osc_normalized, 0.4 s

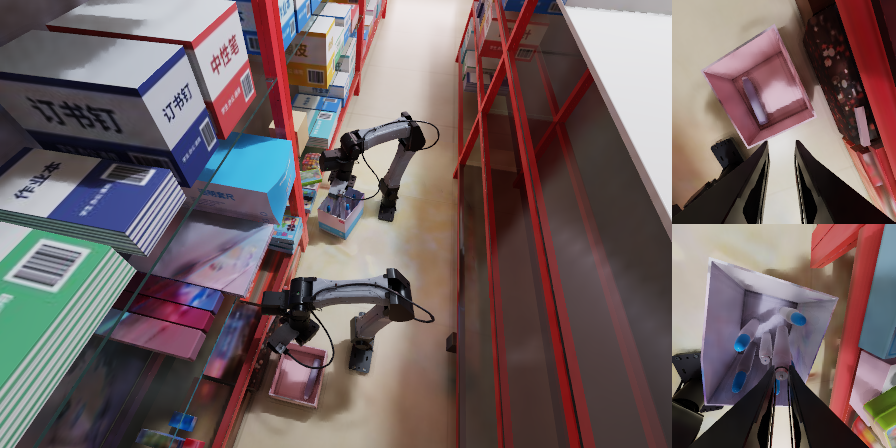R 206 -184 178, 15 9 -98, 99 -3 15, 15. L 194 407 166, 5 26 -96, 91 -42 -7, 29. Camera 20 654 1130, 14 -58 -80, -97 -23 0

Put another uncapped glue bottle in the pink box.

[-0.070, -0.048, 0.298, 0.085, -0.130, -0.008, 0.81, 0.031, -0.244, 0.095, 0.038, -0.061, -0.353, 0.42]
